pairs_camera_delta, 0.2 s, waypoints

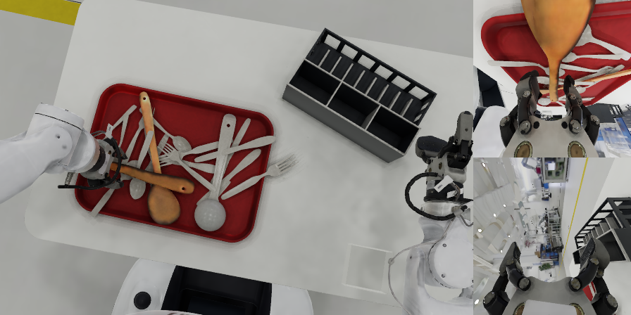R 373 -61 782, 17 -95 26, -1 26 97, 120. L -259 24 959, 17 22 96, 28 -95 16, 46. Camera 998, 0 -17 -99

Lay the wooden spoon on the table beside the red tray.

L: position x=+1 y=+1 z=+9 rotation rx=+0.2 ry=-0.5 rz=-0.4 grip=-1
